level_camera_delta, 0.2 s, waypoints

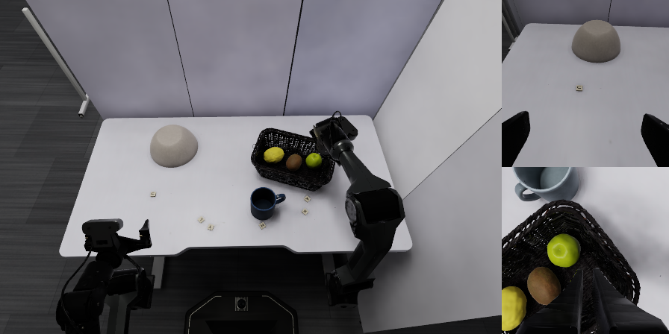R 259 777 541, 26 92 29, 57 10 -82, 8. L -330 724 266, -6 52 85, 100 3 6, 100. Camera 946, 0 85 53, 100 0 0

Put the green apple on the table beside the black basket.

R500500500500500500497 L500500500
